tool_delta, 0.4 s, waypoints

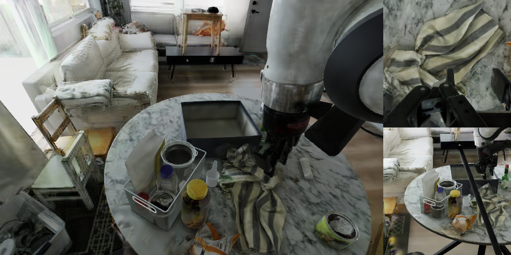R 204 316 272, 20 98 -1, -77 15 -62, 46. Camera 585, 3 62 78, 100 -5 0

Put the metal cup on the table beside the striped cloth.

R353548492491487461498
